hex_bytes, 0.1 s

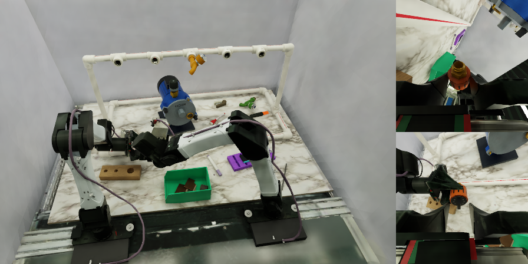R -187 745 663, -33 44 83, 93 28 22, 49. L -214 779 707, 93 29 24, 14 -86 49, 52. Camera 886, 0 70 72, 100 0 0

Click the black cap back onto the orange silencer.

8018047FC80180A8071868008008008077E87FBE05
